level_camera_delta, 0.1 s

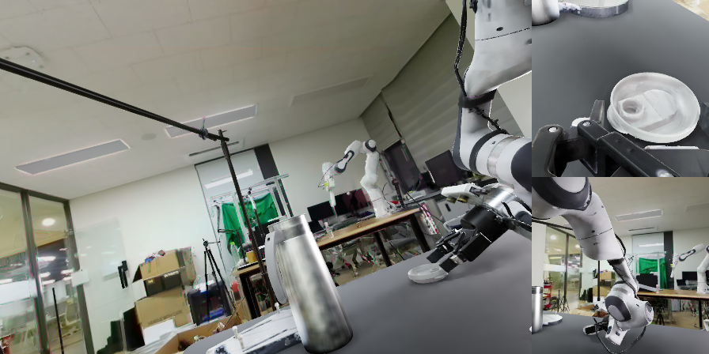R 357 181 645, -88 39 26, 28 0 96, 87. Camera 207, 7 -22 97, 95 32 0

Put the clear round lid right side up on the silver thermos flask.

R499502508500503500500
